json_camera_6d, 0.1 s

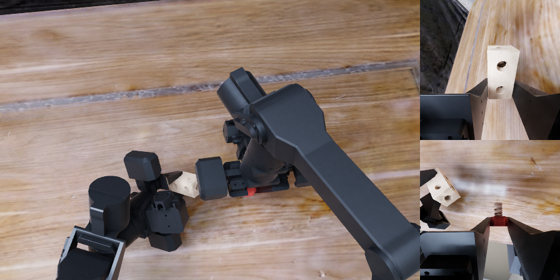R 65 85 652, -11 48 87, 98 -11 19, 21. L -59 78 711, 55 -42 72, 20 91 37, 25. Camera 766, -1 -38 -92
{"right": {"position": [0.065, 0.085, 0.652], "rotation": [-0.185, -0.868, 0.461, 0.976, -0.109, 0.187], "gripper": 0.021}, "left": {"position": [-0.059, 0.078, 0.711], "rotation": [0.811, 0.060, -0.583, 0.200, 0.907, 0.371], "gripper": 0.025}}

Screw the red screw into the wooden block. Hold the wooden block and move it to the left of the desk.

{"right": {"position": [0.061, 0.093, 0.644], "rotation": [-0.269, -0.841, 0.469, 0.957, -0.177, 0.232], "gripper": 0.000}, "left": {"position": [-0.051, 0.081, 0.708], "rotation": [0.783, 0.096, -0.615, 0.217, 0.884, 0.415], "gripper": 0.000}}
